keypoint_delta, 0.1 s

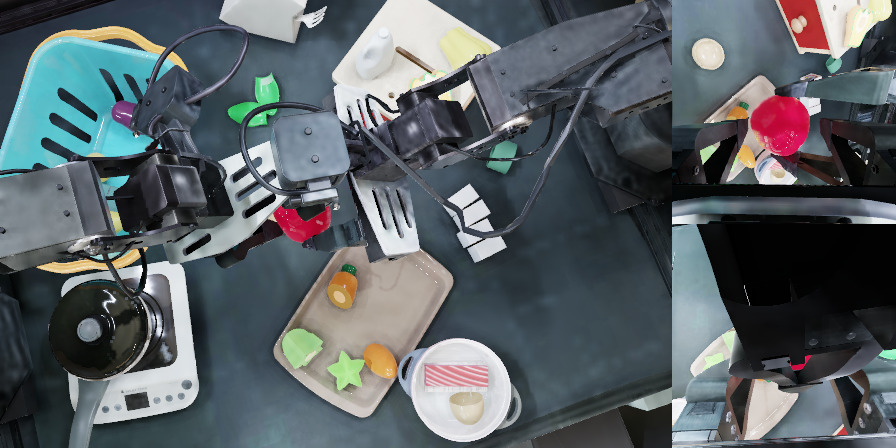R -29 502 99, -66 72 -22, -25 6 97, 51. L -33 500 98, 52 83 18, 77 -55 33, 61. Camera 707, 0 99 17, 100 0 0

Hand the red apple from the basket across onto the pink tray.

R500500500490503539511498462 L500500500501500501493504499
